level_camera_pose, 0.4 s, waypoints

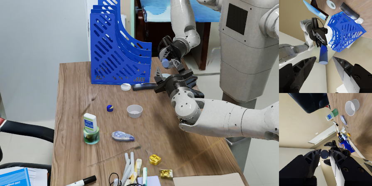R 99 661 1213, -45 -6 -89, 49 81 -31, 25. L 97 646 1164, -27 -19 94, -87 47 -15, 51. Camera 862, 0 55 83, 100 0 0
R525665553455494411549581469025 L524661541473481594413547485051

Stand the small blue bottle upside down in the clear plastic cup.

R525665553455494411549581470015 L525662542474481595413548486017
